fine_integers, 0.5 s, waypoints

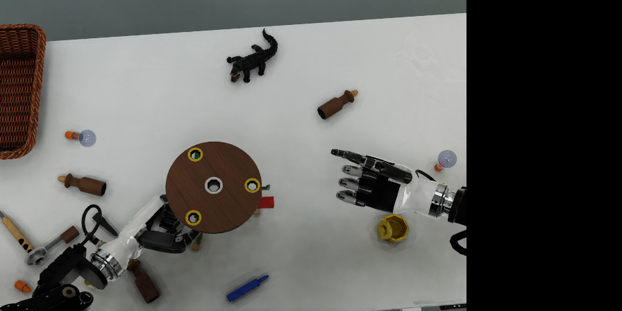R 392 -183 181, 54 55 64, 54 36 -76, 29, tips -66 117 167, -74 170 184, -68 118 134, -87 121 123, -107 124 112. L 330 45 90, 0 -99 10, 95 -4 -32, 13, tips 29 118 189, 31 169 199, 38 127 148, 59 132 142, 80 136 135. Camera 102 10 931, 37 -3 -93, -9 -100 0
39185,-18304,18113,-8654,2820,-8454,2949,-6595,11731,16725,-7408,17049,18436,-6777,11764,13447,-8738,12051,12309,-10703,12368,11235,33001,4456,8966,9758,13528,-15078,1268,2923,11752,18881,3137,16879,19868,3766,12695,14830,5913,13166,14161,8046,13550,13528

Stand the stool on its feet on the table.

39172,-18302,18091,-8663,2825,-8450,3503,-6592,11756,16712,-7409,17006,18436,-6777,11764,13447,-8735,12050,12306,-10703,12368,11235,32753,4390,8763,9742,13531,-15153,0,2921,11719,18884,3138,16923,19877,3764,12695,14824,5913,13166,14160,8044,13549,13523
